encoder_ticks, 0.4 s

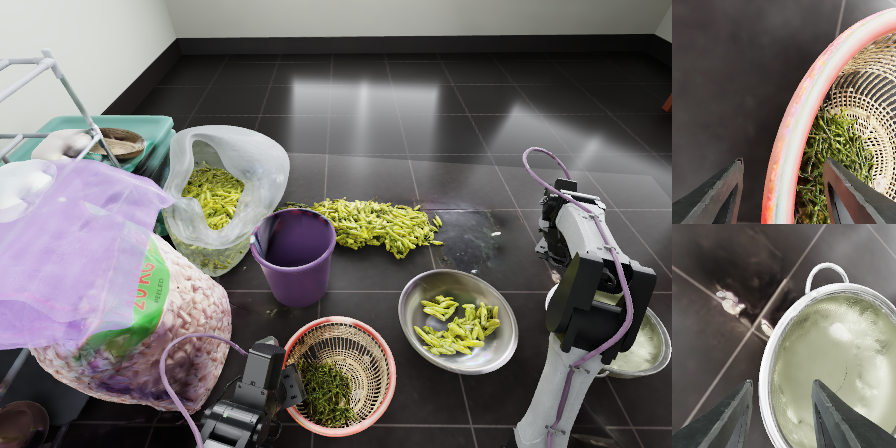R joints -20 125 112 -62 32 27, 420 -474 153, 3 -57 -82, -78 -53 34, 38. L joints -14 27 15 -42 -1 -34, 174 188 70, 57 -13 -81, 25 -91 32, 50. Camera -104 69 820, 70 2 -71, 2 -100 -1
1824,3466,3319,1340,2412,2353,38,1889,2356,2213,1576,2041,1656,50

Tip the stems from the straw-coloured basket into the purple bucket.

1824,3466,3319,1340,2412,2353,39,1889,2357,2213,1576,2034,1656,50
